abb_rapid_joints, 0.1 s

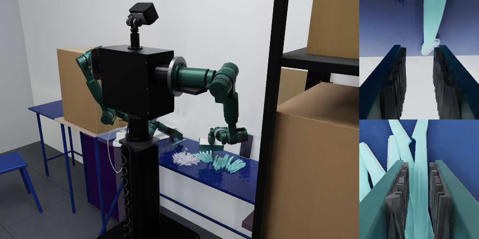R joints -71 90 64 -57 5 31 6, 508 -49 26, 56 39 -73, 57 -82 0, 14. L joints 68 92 -49 -47 45 40 95, 537 232 34, 79 -5 -61, 6 100 0, 18. Camera -1037 -1085 920, 72 60 -34, 64 -77 0
T_ROB_R: MoveAbsJ [-70.9,90.3,64.0,-56.6,5.0,30.7,5.6], vmax, fine, tool0;
T_ROB_R: g_MoveTo 14.1;
T_ROB_L: MoveAbsJ [67.8,91.5,-48.8,-47.3,45.3,40.1,95.3], vmax, fine, tool0;
T_ROB_L: g_MoveTo 18.4;

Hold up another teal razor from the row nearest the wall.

T_ROB_R: MoveAbsJ [-70.9,90.3,64.0,-56.8,5.0,30.9,5.7], vmax, fine, tool0;
T_ROB_R: g_MoveTo 3.6;
T_ROB_L: MoveAbsJ [70.2,90.8,-49.8,-57.1,40.8,46.2,103.3], vmax, fine, tool0;
T_ROB_L: g_MoveTo 18.2;
